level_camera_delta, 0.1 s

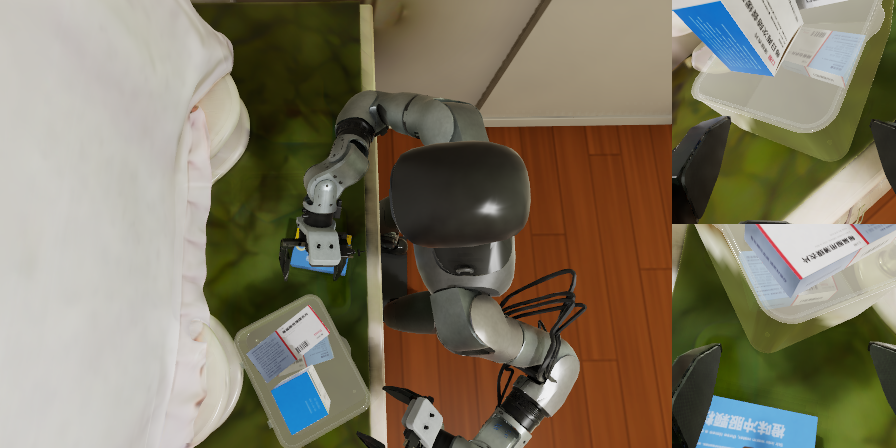R -45 827 93, -13 62 -78, -97 -22 -1, 82. L 67 826 -135, -82 45 37, 54 39 74, 82. Camera 945, 0 98 22, 100 0 0

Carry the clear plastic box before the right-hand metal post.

R496495494502499504500 L502501499498500500500
